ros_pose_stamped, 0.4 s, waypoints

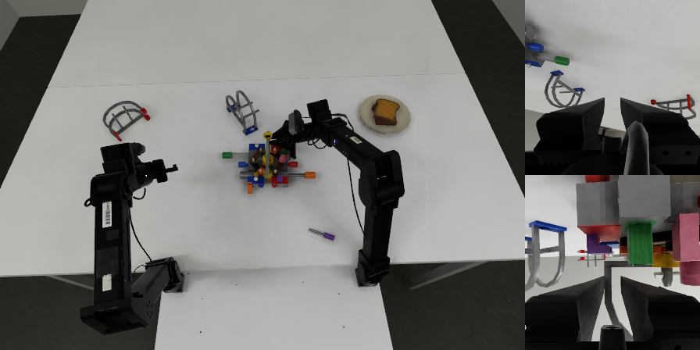R 419 -20 89, 6 93 -36, -100 8 3, 18. L 271 305 173, 64 -14 -76, -2 98 -20, 20. Camera -170 9 908, 49 0 -87, -3 -100 -2
right_pose: {position: {x: 0.4191, y: -0.0199, z: 0.0892}, orientation: {x: -0.552, y: 0.613, z: 0.394, w: 0.406}}
right_gripper: {position: 0.0183}
left_pose: {position: {x: 0.2707, y: 0.3049, z: 0.1733}, orientation: {x: -0.046, y: 0.936, z: -0.093, w: 0.337}}
left_gripper: {position: 0.0201}

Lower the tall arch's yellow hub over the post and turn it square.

right_pose: {position: {x: 0.4216, y: -0.0317, z: 0.1063}, orientation: {x: -0.555, y: 0.602, z: 0.386, w: 0.424}}
left_pose: {position: {x: 0.2705, y: 0.3049, z: 0.1736}, orientation: {x: -0.047, y: 0.936, z: -0.093, w: 0.337}}
left_gripper: {position: 0.0202}
